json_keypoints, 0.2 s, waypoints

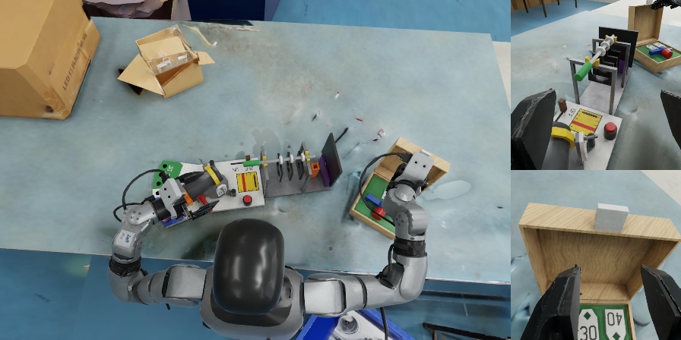R 334 -401 195, 72 -51 -47, -50 -85 17, 44. L 224 132 232, 56 -81 -17, -82 -57 0, 77. Camera -30 9 983, 38 1 -92, 8 -100 2
{"right": {"points": [247.9, -339.5, 251.9, 349.8, -373.8, 189.9, 318.2, -428.2, 200.8]}, "left": {"points": [157.0, 228.7, 252.5, 184.5, 103.7, 232.5, 264.5, 159.4, 232.4]}}

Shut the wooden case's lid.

{"right": {"points": [249.9, -351.3, 239.5, 366.8, -383.7, 212.5, 334.1, -439.3, 214.7]}, "left": {"points": [156.9, 228.7, 252.5, 183.6, 103.1, 232.5, 265.4, 160.0, 232.4]}}
